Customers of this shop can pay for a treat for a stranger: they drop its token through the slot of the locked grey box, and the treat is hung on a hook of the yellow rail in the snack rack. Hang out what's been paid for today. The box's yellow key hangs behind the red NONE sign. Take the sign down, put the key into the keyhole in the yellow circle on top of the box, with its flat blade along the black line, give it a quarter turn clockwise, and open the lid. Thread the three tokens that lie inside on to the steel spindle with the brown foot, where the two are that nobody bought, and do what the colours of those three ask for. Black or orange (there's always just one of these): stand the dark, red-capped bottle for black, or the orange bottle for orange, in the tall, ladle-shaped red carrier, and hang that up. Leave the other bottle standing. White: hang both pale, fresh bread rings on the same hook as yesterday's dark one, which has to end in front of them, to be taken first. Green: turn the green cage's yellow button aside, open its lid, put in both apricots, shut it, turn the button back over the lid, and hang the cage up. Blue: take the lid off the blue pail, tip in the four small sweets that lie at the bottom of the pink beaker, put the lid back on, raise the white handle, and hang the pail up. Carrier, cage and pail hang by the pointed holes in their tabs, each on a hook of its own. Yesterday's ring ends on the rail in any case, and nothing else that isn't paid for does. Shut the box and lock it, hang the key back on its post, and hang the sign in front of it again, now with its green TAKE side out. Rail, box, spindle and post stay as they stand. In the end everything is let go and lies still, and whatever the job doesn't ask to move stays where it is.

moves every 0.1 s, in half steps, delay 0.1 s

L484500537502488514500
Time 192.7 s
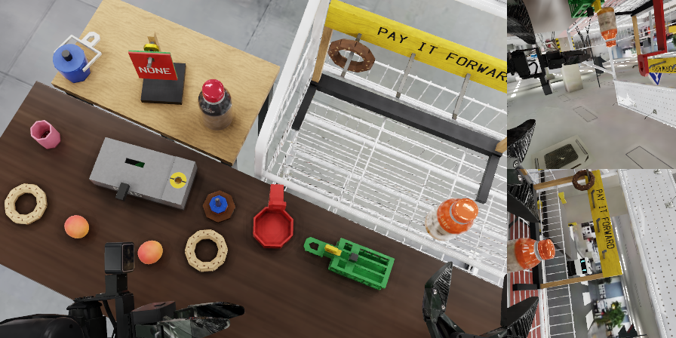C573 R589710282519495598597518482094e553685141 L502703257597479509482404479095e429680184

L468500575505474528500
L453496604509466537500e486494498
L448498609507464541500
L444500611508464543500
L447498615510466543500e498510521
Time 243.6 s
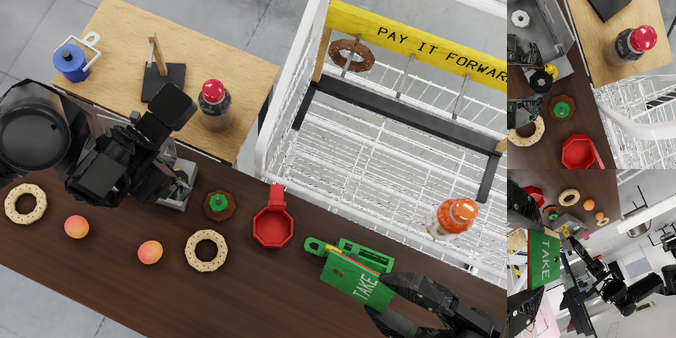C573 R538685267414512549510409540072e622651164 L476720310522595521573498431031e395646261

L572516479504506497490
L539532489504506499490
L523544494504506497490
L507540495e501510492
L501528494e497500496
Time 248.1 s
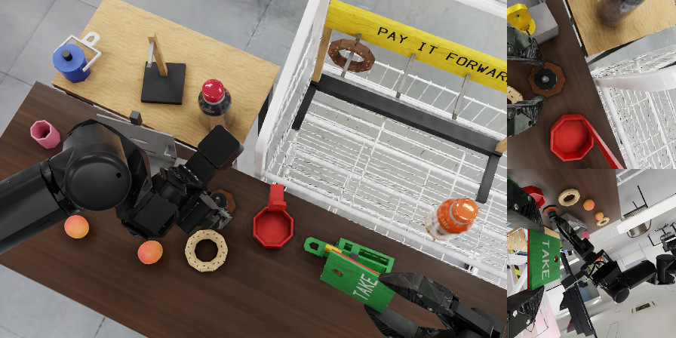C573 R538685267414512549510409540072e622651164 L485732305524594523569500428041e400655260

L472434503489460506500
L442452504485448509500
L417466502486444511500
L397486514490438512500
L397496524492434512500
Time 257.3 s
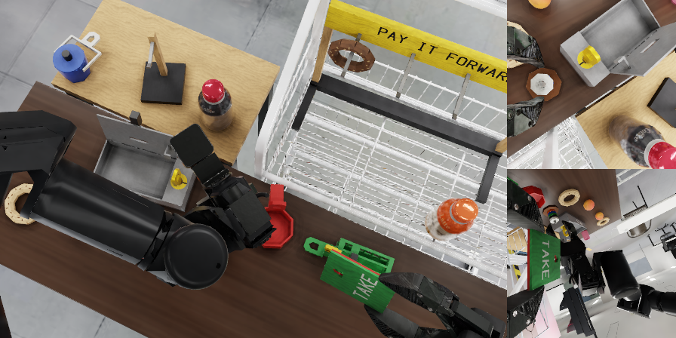C573 R538685267414512549510409540072e622651164 L485732307480594528583501556042e425637287

L487450520502512500500e467444500
L456456552504522501485e432434482
L437452578506532501485
L422446597511526502470
L427440602517524503477
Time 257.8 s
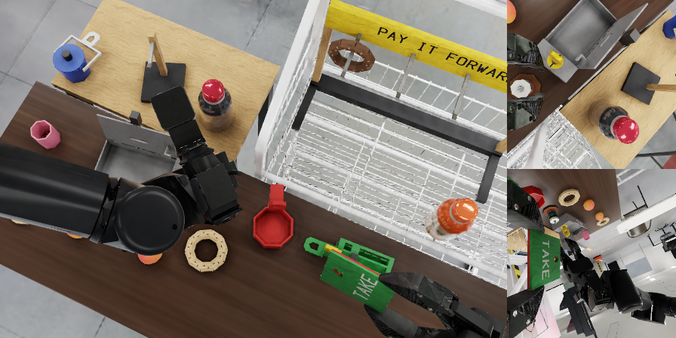C573 R538685267414512549510409540072e622651164 L477720318486593534593500537028e411624283

L432456599519518505476
L433476595517512505485
L455504577513506506494
L475518565513500506500
L493540530507500503500
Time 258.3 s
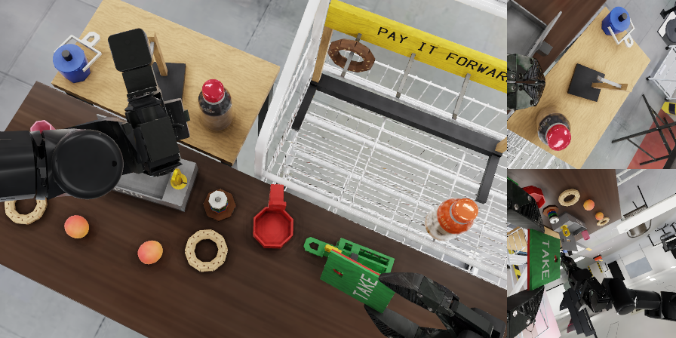C573 R538685267414512549510409540072e622651164 L463714342488586550597500524000e399621275

L495552505e512524508
L490536479e495522495
L488512466502500502500
L486494456504500501500
L484492446504500501500
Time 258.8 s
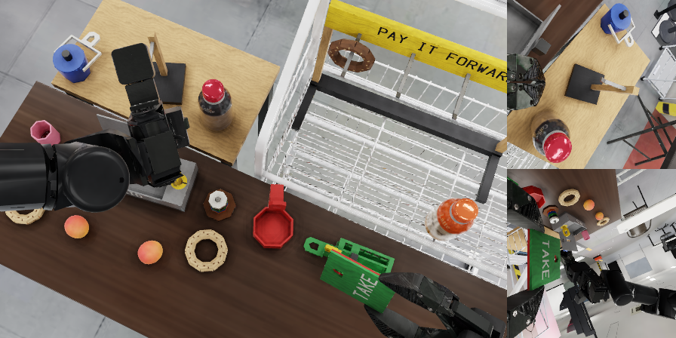C573 R538685267414512549510409540072e622651164 L461719339487584552597500524000e400624275

L482494444504500501500
L481502438505500503500
L481512438505500503500
L483520438504500501500
L480528443504500501500
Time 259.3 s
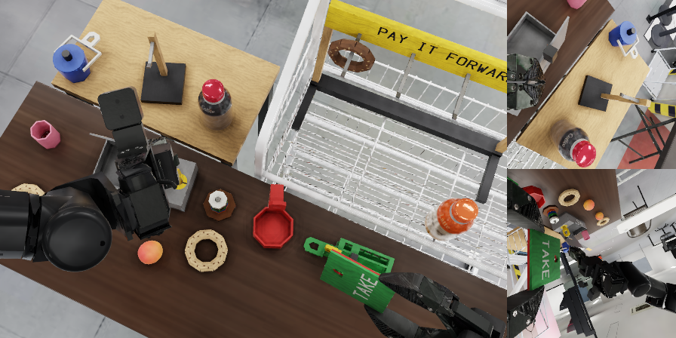C573 R538685267414512549510409540072e622651164 L457719325486580558597500524000e394626269

L482536444503500504500
L483544448503500504500
L488548453505500503500
L487552462505500503500
L490554467505502503500e520542509
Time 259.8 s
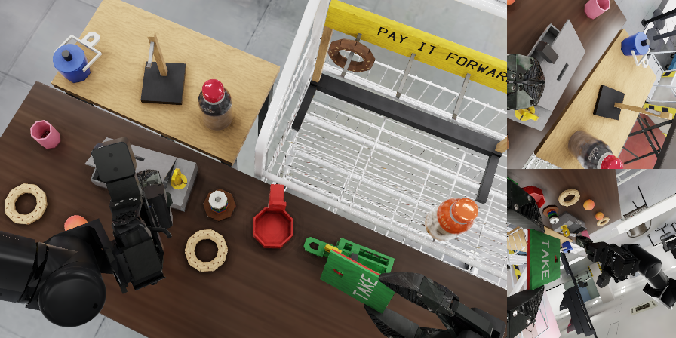C573 R538685267414512549510409540072e622651164 L454728315485576563597499524000e396632269

L492544477e515536503
L493534485503498504500
L497522496
L499520494
L497510496
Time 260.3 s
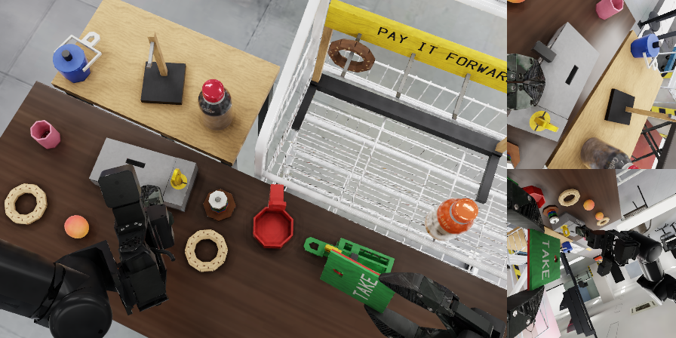C573 R538685267414512549510409540072e622651164 L453735312483574565597501525000e400638271

L499504496
hold
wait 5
L498484500
L498466500
L503466508504532497500
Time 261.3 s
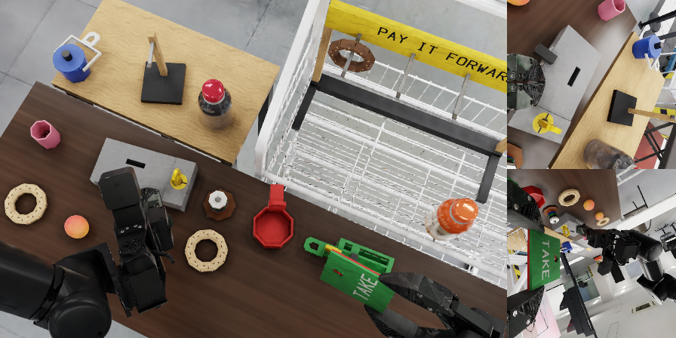C573 R538685267414512549510409540072e622651164 L453734311483575564597502524000e398637269

L508476509504564497500
L489486506504568499514
L497480517507568495506
L494482521509568494508
L494480525511568494500
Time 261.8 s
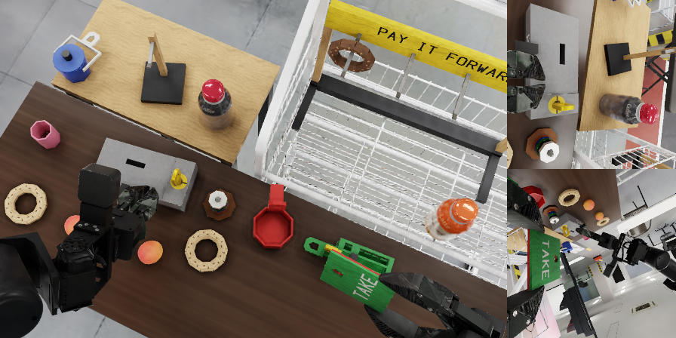C573 R538685267414512549510409540072e622651164 L456730312530572562591497460005e381625246

L494484523511568492510e491474473
L494488521509570492508e501480506
L493494516509570494513
L497492519509570492509
L501494516508570488514
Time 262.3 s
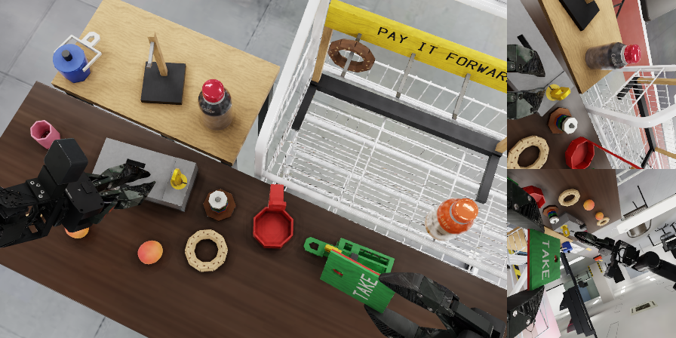C573 R538685267414512549510409540072e622651164 L457727314570564533546495412020e381623245

L500494522510568488511
L501500518508570488518
L505500517506572489513
L514510510504562489511
L523520502500552490505
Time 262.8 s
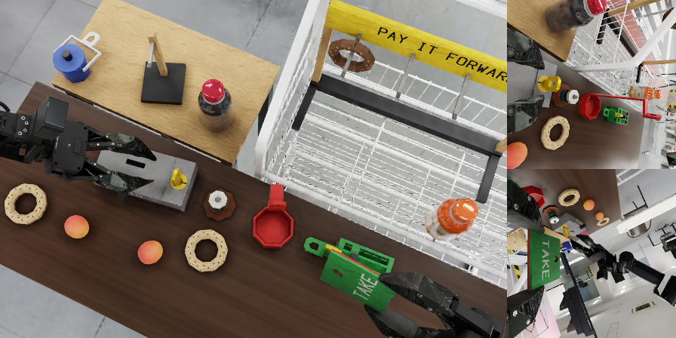C573 R538685267414512549510409540072e622651164 L460724317584553491490499401038e393632265

L515520495499530496500
L507512503500508500500e517526503
L494502501e494506491
L499496504
hold
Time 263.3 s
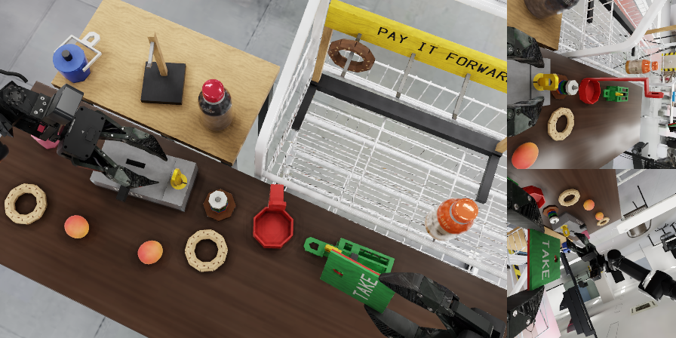C573 R538685267414512549510409540072e622651164 L462727317583550475472499404041e405643273

hold
hold
hold
hold
hold
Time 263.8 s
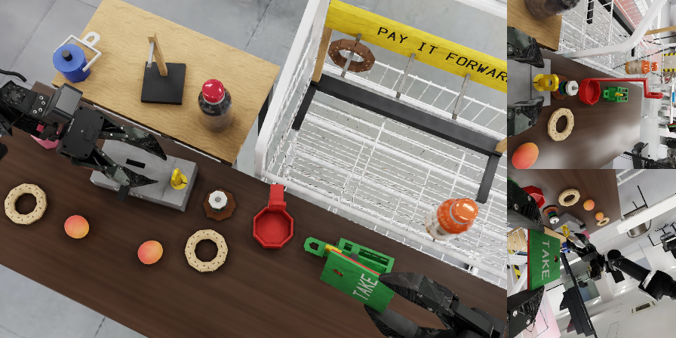C573 R538685267414512549510409540072e622651164 L462727318583550475472499404041e405643273

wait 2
L519512491502498498500
L536524486
L535524482
L528516487499500496500
L517510491
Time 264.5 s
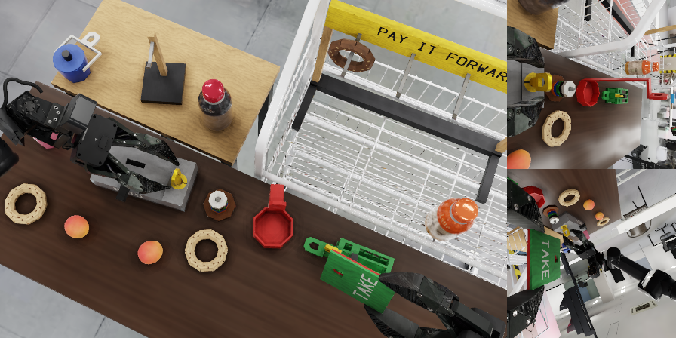C573 R538685267414512549510409540072e622651164 L468730315584548477473501404041e405644273

L511510494
L506504499500500500471
L504502497500500500471
L500502500500500500477
L500500500500500500487
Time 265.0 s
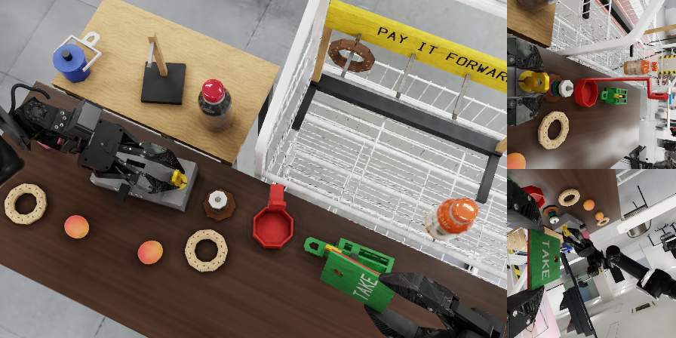C573 R538685267414512549510409540072e622651164 L470731315585548477473501404026e406645273

L500500500500500500487
L500500500500500500487
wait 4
L500500502500484500490
L500500502500468500490
L498500500500460500490
L498500500500460500490
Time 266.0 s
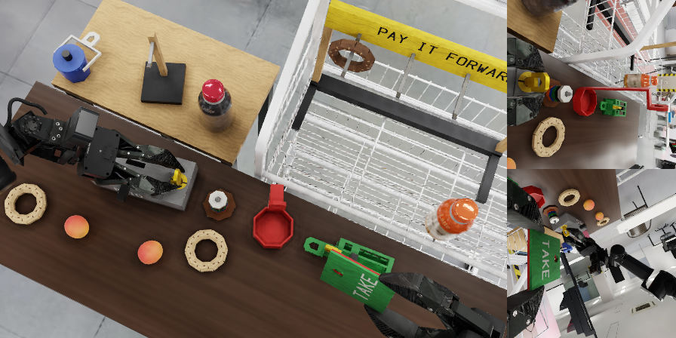C573 R538685267414512549510409540072e622651164 L470731315587548490488502401026e400641270

L498500500498460500490
L498500500498462500490
L498500500500462500490
L498500500500460500490
L498500498498460500490
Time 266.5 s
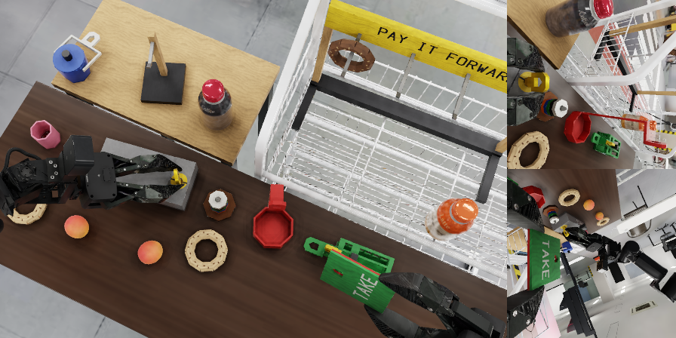C573 R538685267414512549510409540072e622651164 L470731316584548525528502404026e390633261

L498500498498460500490
L498500498500462500490
L500500498500462500490
L498500498498462500490
L498500498498460498490
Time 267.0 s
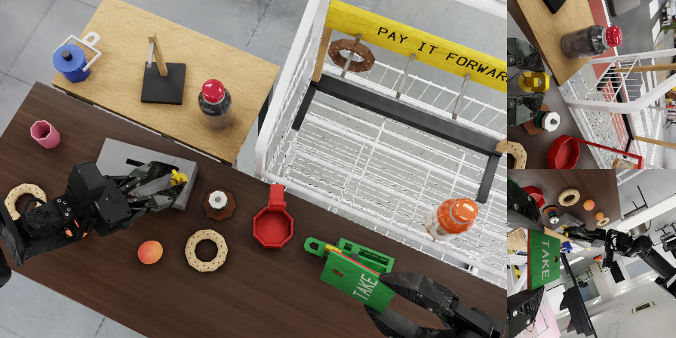C573 R538685267414512549510409540072e622651164 L470731317572548551557502418026e386631256

L498502498498460498490
L500502498498460500490
L500502498500460500490
L500502498500462498490
L500502498498462498490e516534509
